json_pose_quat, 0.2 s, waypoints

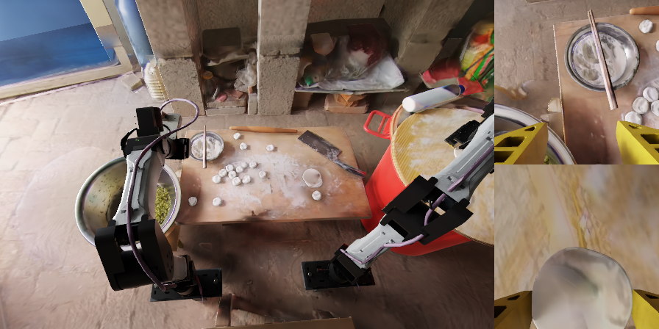R 213 -545 307, 21 -41 -89, -88 -48 2, 65. L 374 245 204, 62 -9 -78, -14 -99 0, 48. Camera -130 49 852, 54 -3 -84, -7 -100 -1
{"right": {"position": [0.213, -0.545, 0.307], "rotation": [0.129, 0.836, -0.493, 0.202], "gripper": 0.065}, "left": {"position": [0.374, 0.245, 0.204], "rotation": [0.024, 0.941, -0.068, 0.332], "gripper": 0.048}}

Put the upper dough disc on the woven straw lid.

{"right": {"position": [0.209, -0.573, 0.284], "rotation": [0.106, 0.850, -0.480, 0.189], "gripper": 0.063}, "left": {"rotation": [0.024, 0.941, -0.068, 0.331], "gripper": 0.049}}
